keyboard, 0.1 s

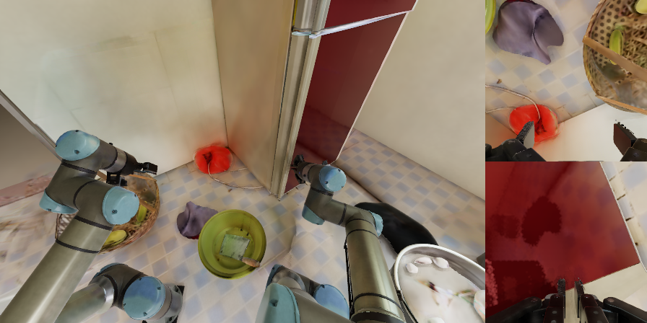R 231 655 589, -13 65 75, 11 76 -64, 13. L -407 546 479, -1 88 48, -100 -1 0, 88. Camera 967, -2 72 70, 100 2 0

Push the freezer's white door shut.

R> d5 r7 s11 z28
